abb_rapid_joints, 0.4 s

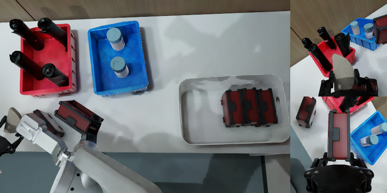R joints 96 22 -104 -86 88 52 -14, 537 15 207, 48 25 -84, 82 -48 32, 46. L joints -75 66 112 -102 -63 -14 22, 541 244 184, 89 -34 -30, -42 -86 -29, 45. Camera 459 -194 861, 25 10 -96, 4 -100 -9
T_ROB_R: MoveAbsJ [95.8,21.7,-103.8,-85.7,87.5,51.7,-14.2], vmax, fine, tool0;
T_ROB_R: g_MoveTo 46.0;
T_ROB_L: MoveAbsJ [-74.6,65.5,111.7,-101.7,-62.9,-13.5,22.2], vmax, fine, tool0;
T_ROB_L: g_MoveTo 45.4;

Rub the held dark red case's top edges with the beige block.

T_ROB_R: MoveAbsJ [101.4,23.0,-110.9,-86.2,75.8,46.8,-0.7], vmax, fine, tool0;
T_ROB_R: g_MoveTo 0.0;
T_ROB_L: MoveAbsJ [-70.0,58.7,113.0,-98.7,-47.2,-23.8,32.5], vmax, fine, tool0;
T_ROB_L: g_MoveTo 41.4;
